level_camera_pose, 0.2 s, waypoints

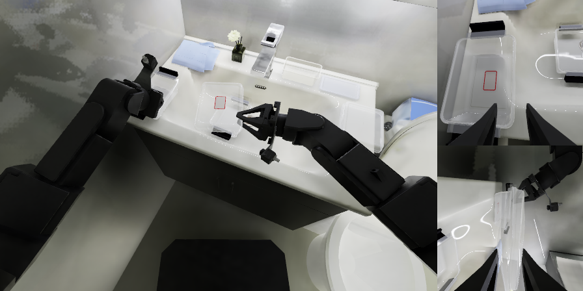R 61 405 316, -93 16 33, -17 -99 0, 26. L -182 422 397, 14 75 65, 92 15 -36, 35. Base. Camera 510, 0 86 50, 100 0 0
R515601329407516533483401500026 L454606349514575565592515464035 B500500500

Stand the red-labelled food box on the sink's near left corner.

R509602332407516533483402500000 L452606343517570569593512465036
